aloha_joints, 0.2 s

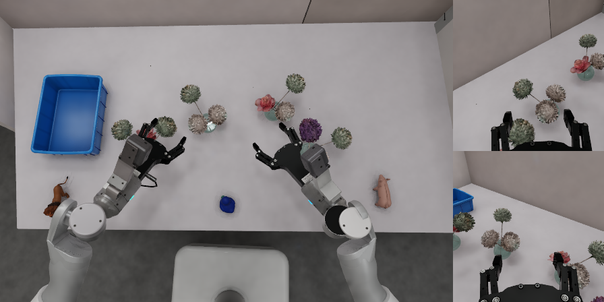R joints 4 27 -17 -114 23 28 13, 505 -126 199, 81 55 -19, 57 -82 6, 72. L joints -8 37 11 -115 -30 41 -9, 525 113 209, 79 -49 -35, -56 -82 -11, 72. Camera 295 -15 895, 25 -1 -97, -4 -100 0
[-0.136, 0.639, 0.186, -2.014, -0.529, 0.716, -0.159, 1.00, 0.065, 0.479, -0.290, -1.990, 0.405, 0.481, 0.228, 1.00]

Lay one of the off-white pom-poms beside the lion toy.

[-0.163, 0.720, 0.091, -2.075, -0.634, 0.943, -0.213, 1.00, 0.149, 0.511, -0.332, -2.011, 0.437, 0.617, 0.305, 1.00]
